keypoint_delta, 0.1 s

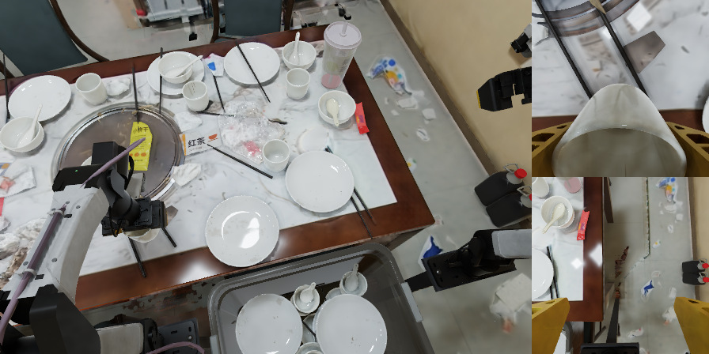R 478 497 433, -10 88 47, 97 -1 23, 94. L -285 705 231, -2 100 4, 99 1 16, 71. Camera 811, 0 90 45, 100 0 0

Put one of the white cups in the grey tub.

L541495460464500486543501518
